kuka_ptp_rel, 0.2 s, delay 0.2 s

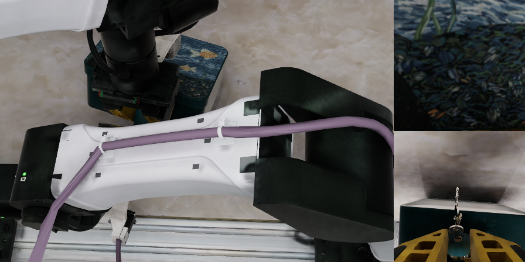R joints 87 120 88 -70 42 -78, 131 38 86, 66 -19 -73, 21 98 -7, 16. L joints -55 104 80 -70 10 -42, 159 32 93, -18 -3 -98, -20 -98 6, 23. Camera -104 -49 709, 37 1 -93, 4 -100 0

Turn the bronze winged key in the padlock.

R: PTP_REL {A1 0.00, A2 -0.03, A3 -0.09, A4 0.07, A5 -0.04, A6 0.00}
R: GRIP(15.8)
L: PTP_REL {A1 -0.06, A2 0.02, A3 0.03, A4 0.05, A5 -0.03, A6 -0.08}
L: GRIP(0.0)
